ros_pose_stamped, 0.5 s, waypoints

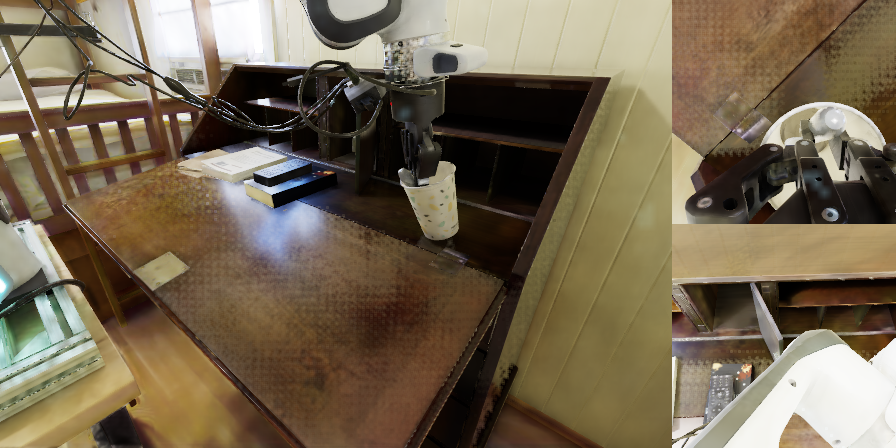R 533 -428 83, 11 -11 -99, 70 72 0, 19. Camera 71 -670 285, 64 60 -47, 68 -73 -1
pose: {position: {x: 0.5333, y: -0.4283, z: 0.0834}, orientation: {x: 0.376, y: 0.923, z: -0.030, w: 0.069}}
gripper: {position: 0.0188}

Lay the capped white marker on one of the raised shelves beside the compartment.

pose: {position: {x: 0.5459, y: -0.4415, z: 0.1744}, orientation: {x: 0.375, y: 0.924, z: -0.030, w: 0.070}}
gripper: {position: 0.0003}
